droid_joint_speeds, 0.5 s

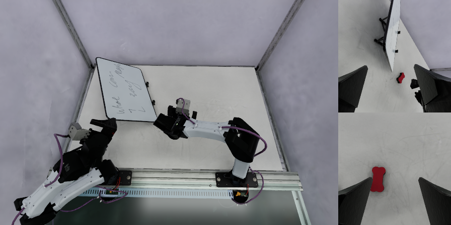R joints 62 104 70 -37 66 65, 295 -51 114, 87 -31 -39, -30 -95 7, 88. L joints -51 14 39 -57 -57 -80, 173 291 229, 94 17 -29, 34 -56 76, 88. Camera -173 23 949, 50 0 -86, 1 -100 0

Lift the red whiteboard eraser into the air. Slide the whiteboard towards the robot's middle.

[0.00, 0.41, 0.29, -0.16, -0.17, 0.27, 0.00, 0.06, 0.01, -0.30, 0.27, 0.09, -0.06, 0.00]
